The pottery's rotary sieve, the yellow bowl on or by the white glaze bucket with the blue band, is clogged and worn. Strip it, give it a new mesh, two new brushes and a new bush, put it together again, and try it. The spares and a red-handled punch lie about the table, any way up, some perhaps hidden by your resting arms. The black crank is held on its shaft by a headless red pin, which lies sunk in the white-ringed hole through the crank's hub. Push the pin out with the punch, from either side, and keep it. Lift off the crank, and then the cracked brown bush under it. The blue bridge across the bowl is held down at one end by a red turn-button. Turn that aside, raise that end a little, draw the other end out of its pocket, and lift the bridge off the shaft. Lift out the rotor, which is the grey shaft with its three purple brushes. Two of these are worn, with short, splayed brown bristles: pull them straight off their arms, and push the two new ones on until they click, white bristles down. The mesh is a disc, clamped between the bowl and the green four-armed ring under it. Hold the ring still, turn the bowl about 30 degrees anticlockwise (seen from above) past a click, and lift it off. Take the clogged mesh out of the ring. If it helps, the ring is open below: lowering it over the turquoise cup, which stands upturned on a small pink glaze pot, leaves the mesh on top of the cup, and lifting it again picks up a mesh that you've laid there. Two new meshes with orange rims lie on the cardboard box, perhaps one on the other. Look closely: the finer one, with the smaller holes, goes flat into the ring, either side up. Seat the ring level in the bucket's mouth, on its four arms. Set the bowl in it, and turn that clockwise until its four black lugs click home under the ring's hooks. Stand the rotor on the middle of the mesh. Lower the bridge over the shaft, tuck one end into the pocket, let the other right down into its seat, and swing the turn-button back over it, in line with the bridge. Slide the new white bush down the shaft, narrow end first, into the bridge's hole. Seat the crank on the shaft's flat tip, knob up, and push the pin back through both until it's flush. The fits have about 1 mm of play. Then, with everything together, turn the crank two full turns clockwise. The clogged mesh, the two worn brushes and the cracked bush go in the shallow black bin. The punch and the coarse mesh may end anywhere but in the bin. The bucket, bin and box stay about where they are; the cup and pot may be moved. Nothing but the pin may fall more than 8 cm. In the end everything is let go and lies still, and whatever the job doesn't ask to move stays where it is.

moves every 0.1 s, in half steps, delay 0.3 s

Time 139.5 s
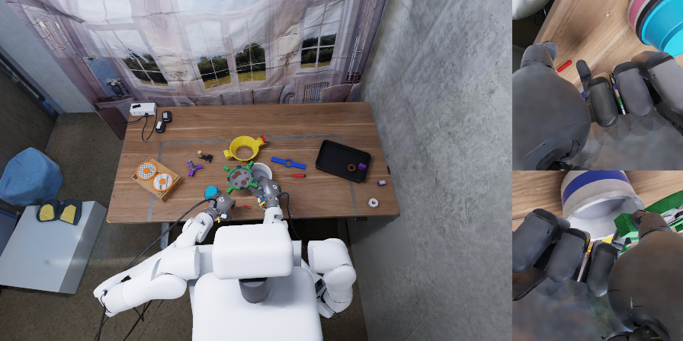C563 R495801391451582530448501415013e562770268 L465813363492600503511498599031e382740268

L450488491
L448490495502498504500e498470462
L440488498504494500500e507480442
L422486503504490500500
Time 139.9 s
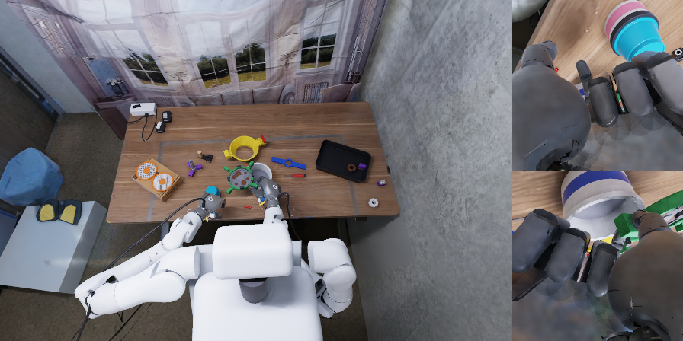C563 R495801391451582530448501415013e562770268 L454809363492600504509497600031e376728266

L446494499500492500500
R472494500502492502491 L448496505502492500500
R446490499504482504491 L443492513506490500500
R426488498504476506491 L427490520508486500500
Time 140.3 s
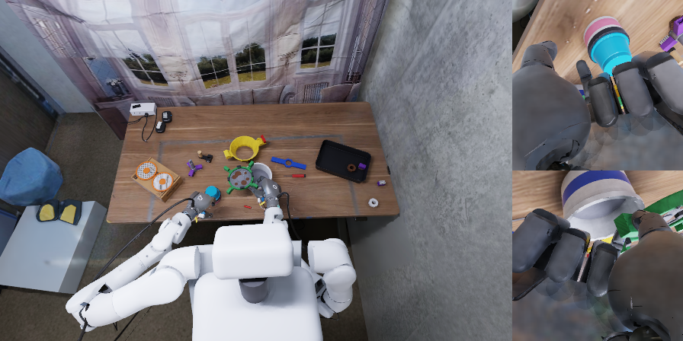C563 R495801391451582530448501415013e562770268 L443806363491599507506494600031e377723258

R454496497502484504491 L453496511504492500500
R456494495502484504491 L453498515504490498500
R446496491502480504491 L447496523506486498500
R433494488502476504491 L430496530510482499500
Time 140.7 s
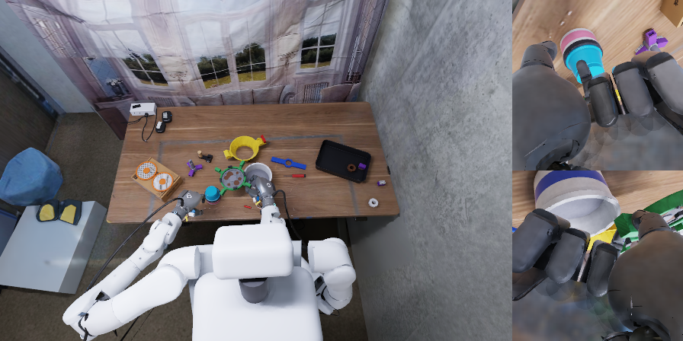C563 R486799391446579527457501410013e563771271 L432804367491599511499489599031e378721252

R456498491500484502491 L457498519506490498500e511514487
R463500488500484500491 L457498519506490498500
R455504481500480500491 L446496529508486498500
R443506477498474502491 L432496534510482499500
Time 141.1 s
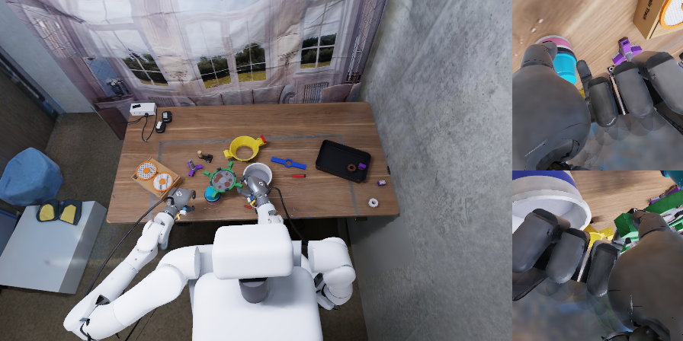C563 R476798390440578521468501405013e564771275 L422803371491598515491484598031e380722250

R465504484500484500491 L457496523506488498500
R481514491500490500491 L459496524506490498500
R483526489498490500491 L448496531510488499500
R481534487498488498491 L434496536510484499500
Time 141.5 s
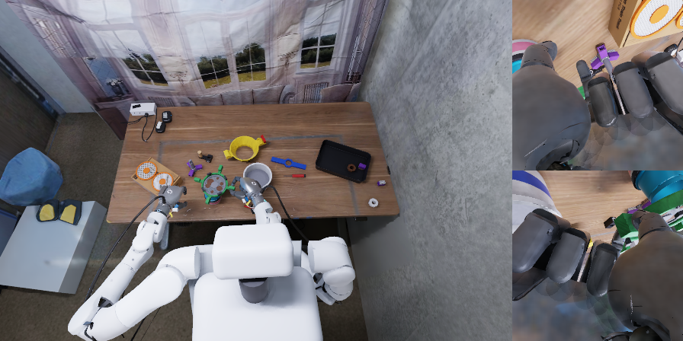C563 R468798387438577512481500402013e565772278 L411802376490598520482479596031e381725248

R490522495500492498491 L459500522506488498500
R496510498 L462500526506490500500
L456504533506490498500
L441504543508488498500
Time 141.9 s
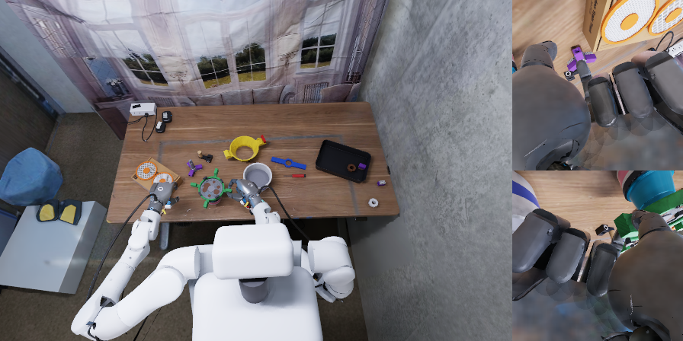C563 R464802385437577508487500401013e566772280 L401801382488596525473473593031e382727249

L462502530504494500500
L470504534502496498500
L465508546504496498500e498526536
L455508551504494500500e500528540
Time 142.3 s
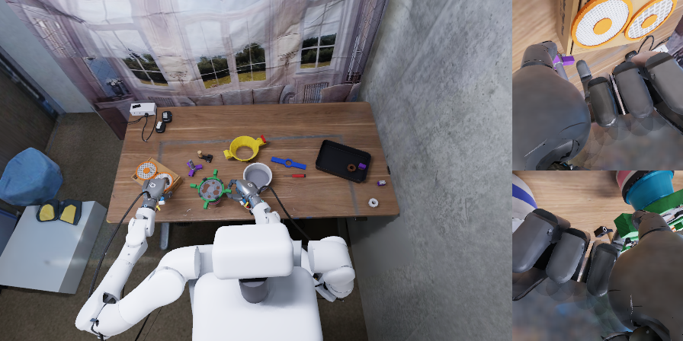C563 R464803385437578507488500401013e566772281 L391801388487595528467469589031e382731252

L470504538
L478504533502498498500
L482508531
L482508529500498500500
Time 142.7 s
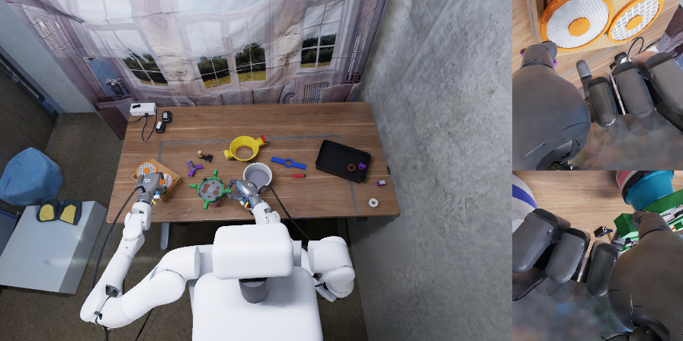C563 R464803385437578507489500401013e566772281 L383802396486594530463467587031e382734258

L487506523
L491504519500498500500
L493506516
L495506514
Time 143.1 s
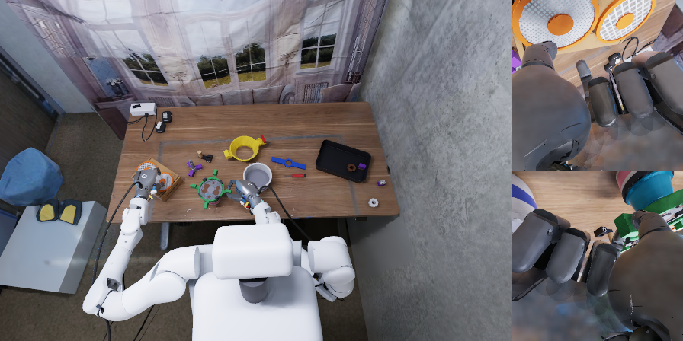C563 R464803385437578507489500401013e566772281 L379802402486594531462466586031e381736263

L493506512
L495504512500500498500
L495504512
L500504506
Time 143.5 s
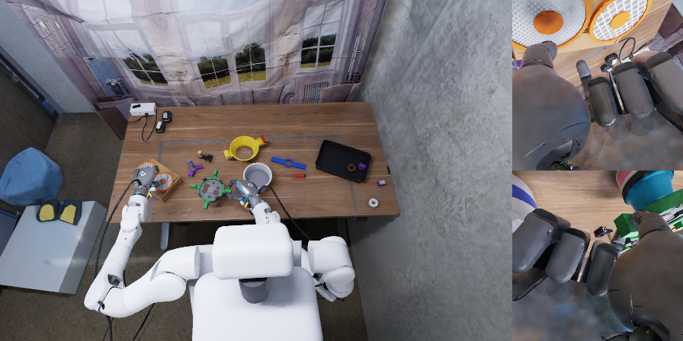C563 R464803385437578507489500401013e566772281 L377803405485594531461466585031e381737266

L502504502
L504504500
L504504500
L506504500
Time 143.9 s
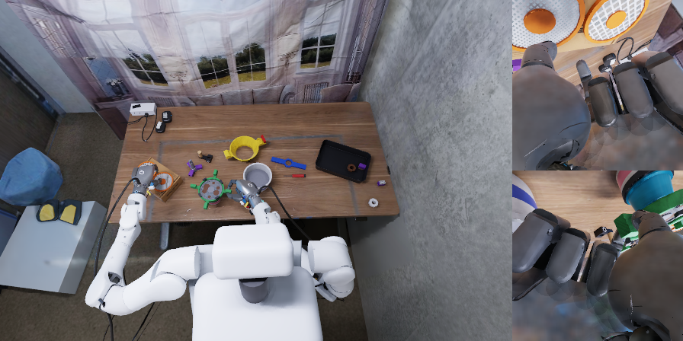C563 R464803385437578507489500401013e566772281 L375803407485594531460465585031e380738268

L506504498
L504502498
hold
hold
R500506498502500506491 L502518500
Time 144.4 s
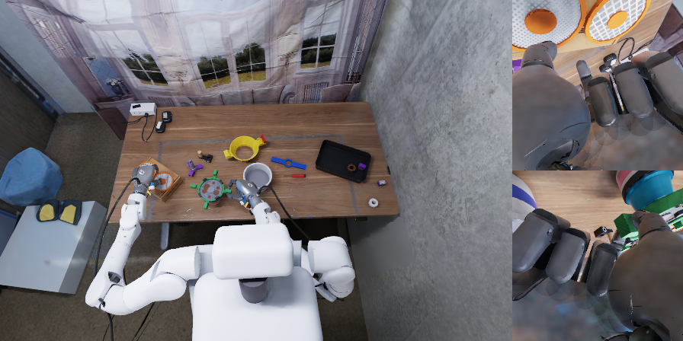C563 R464803385437578507489500401013e567772281 L375803407486594531461466585031e381738268

R500514496501500514491 L502534500502500500500
R504528494499502510491 L500538500
R506534496498502504491 L500532500
R500532496 L498520502
R500530498 L498512502
R500538498498500498491 L498510500
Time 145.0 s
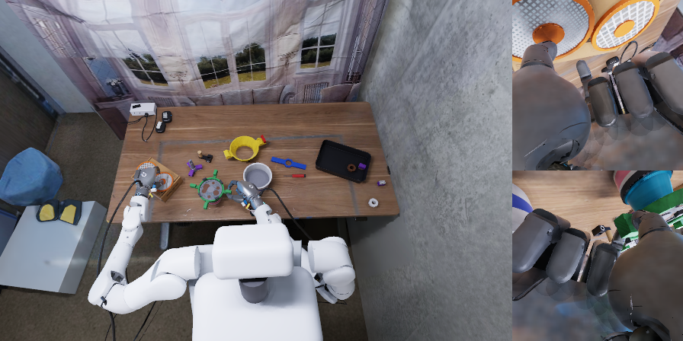C563 R464805385432573508488500401013e567771279 L376809407486594532461465585031e381740269

R500546498498500494491 L498512500
R498550498498500494491 L508512492
R496548498498500494491 L519512483
R496546498498500494491 L527512478
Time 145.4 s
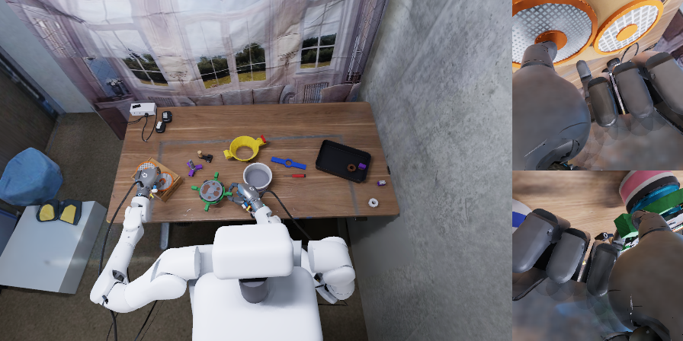C563 R464812385433574508488500401013e567772279 L376810407486593533461464585031e382741270

R496542498498498494491 L527512476
R496532498 L527512476
R496524498500500496491 L528512474
R496520498 L519500481
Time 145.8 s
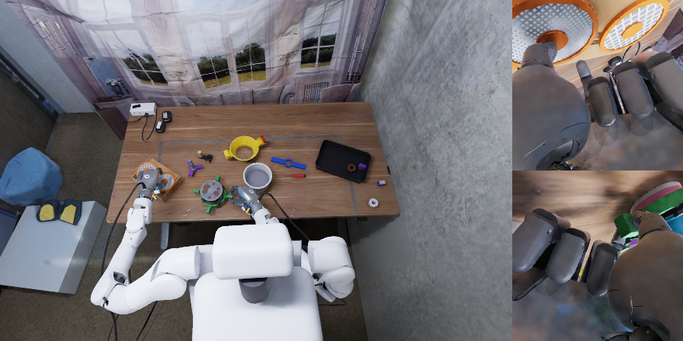C563 R464821384436577507488499401013e566772281 L379810406485593533461464585031e383741268

R496520496 L509490486
R498516496498500498522 L509484488
R498510496498500498522 L511480489
R498504496498500500514 L513484489
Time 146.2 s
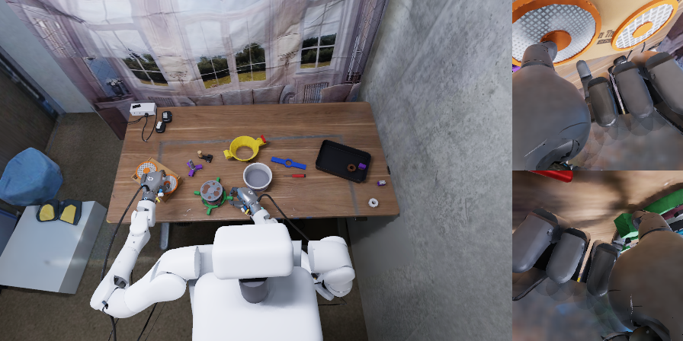C563 R464826385437578507488500401013e565772282 L383810403486594532461465585031e383741265

R498504498 L511490491
R498502498 L509494490
L509494490
L509494490
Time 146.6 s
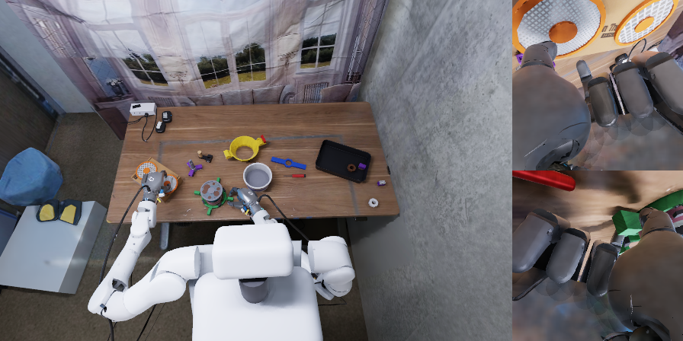C563 R464827385438578507488499401028e565772282 L386807401486594532461465585031e383739262

L510494493
L506496494
L502498496
L496498498
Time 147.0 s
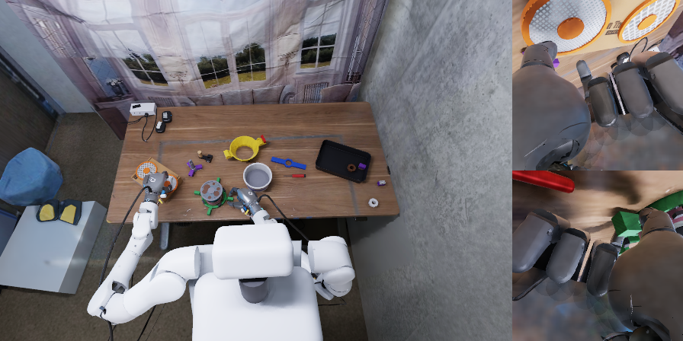C563 R464827384438578507488499401028e565772282 L388806399486594532461465585032e383739261

L496498500
L496498500
hold
hold
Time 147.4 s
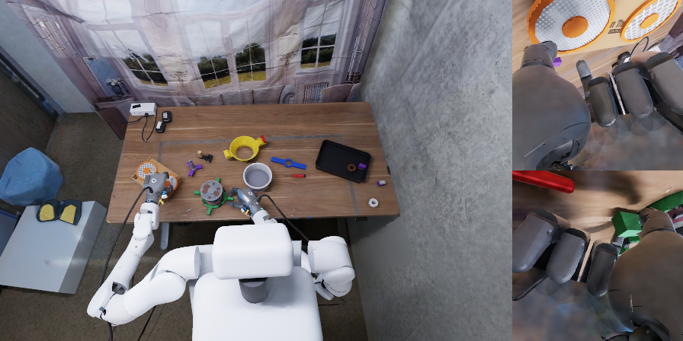C563 R464827384438578507488499401028e565772282 L389806398486594532461465585032e384739260

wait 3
R508472496502498498500 L507500486512496509500
R516444495 L514498471525490516500
R512452499 L524510469516492507500
R502454498516496499500 L526520465516492505500
R493446490528492494500 L520508467527488514500
R483442483534490494500 L529536456527486514500
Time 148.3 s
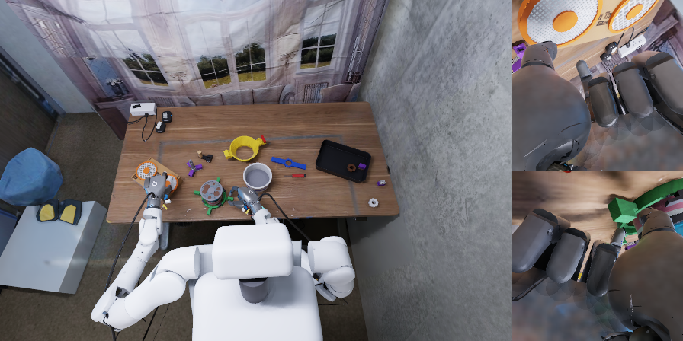C563 R465821384438578507489500401028e567772281 L389804396477588541461453579032e387742256

R477450481534490496500 L529558454527484512500
R479470481532490494500 L513566481520488507500
R479482483533490492500 L500572506510492503500
R481494483533488492500 L493538516506496502500
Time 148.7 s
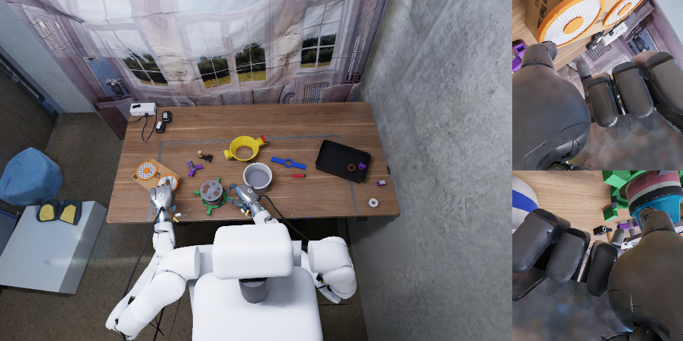C563 R464810383441578520494520402028e570771279 L392805390464575555461434565032e397749251

R481496485533488492500 L501514510
R483502487535490492500 L504502504
R481504487535490492500 L504502502
R483512487533490492500 L504502502
